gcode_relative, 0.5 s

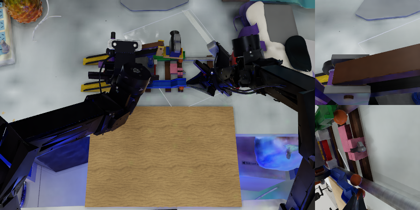R 388 -112 35, 21 73 -65, -19 -62 -76, 0. L 434 61 81, 87 3 -49, -3 -99 -11, 22. Camera -5 -2 855, 37 -2 -93, -4 -100 1

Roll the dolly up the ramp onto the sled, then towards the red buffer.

T1 G91 G1 X-0.2 Y0.3 Z0.3 A0.2 B0.1 C0.1 S0.0
T2 G91 G1 X-1.0 Y-22.6 Z0.7 A0.8 B0.0 C0.0 S0.0
